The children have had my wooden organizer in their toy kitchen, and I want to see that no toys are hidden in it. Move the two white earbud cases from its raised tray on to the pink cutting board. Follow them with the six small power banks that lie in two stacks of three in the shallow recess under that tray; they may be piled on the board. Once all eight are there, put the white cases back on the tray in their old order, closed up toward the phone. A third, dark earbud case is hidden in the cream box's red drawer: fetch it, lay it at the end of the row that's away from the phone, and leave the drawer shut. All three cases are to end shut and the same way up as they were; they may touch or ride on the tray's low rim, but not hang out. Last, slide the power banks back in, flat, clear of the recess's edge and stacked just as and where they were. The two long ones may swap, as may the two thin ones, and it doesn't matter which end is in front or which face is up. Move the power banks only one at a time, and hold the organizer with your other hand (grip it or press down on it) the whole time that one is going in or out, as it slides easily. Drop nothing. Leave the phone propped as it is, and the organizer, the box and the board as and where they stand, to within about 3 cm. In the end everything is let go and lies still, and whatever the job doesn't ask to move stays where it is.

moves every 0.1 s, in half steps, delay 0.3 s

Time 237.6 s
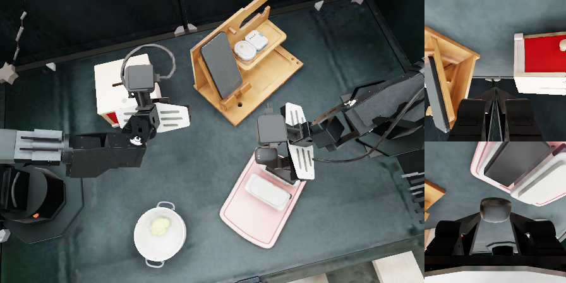C572 R525645287445583496503497400041 L469640322508561579400510503000

R527504587504540499490 L583502488511540497500
R523500588504536499490 L577506482509536498500
R520502592505534497490 L567508480506532500500
R515504586503530497490 L559506478504528499500
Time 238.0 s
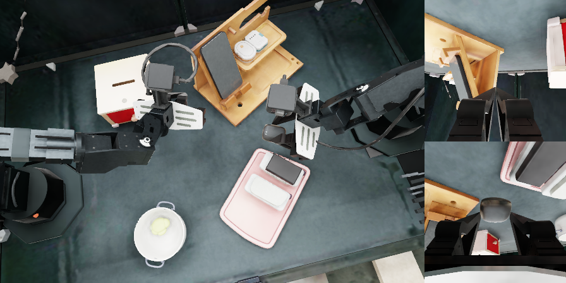C572 R530644301446583509478496403041 L481640324524554580403510523000

R509500585502530499490 L555508477504528499500
R503494585500530500490 L558512474504530499500
R500492574500526500490 L554510473504528499500
R499494576502528499490 L555514469504528499500
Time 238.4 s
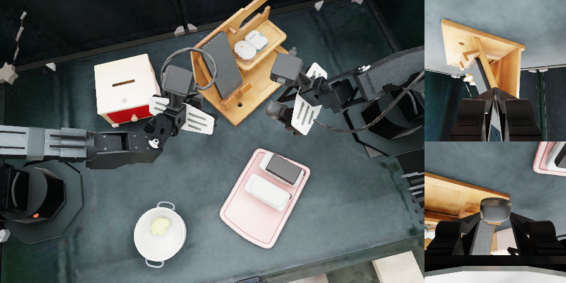C572 R532643315448583520459497409041 L490641324537551578408507539000

R496496580503528497490 L556518467504532501500
R496498571503526497490 L552518468502528500500
R501500577501526496490 L550520467501528502500
R501500579500526498490 L552524466501530502500
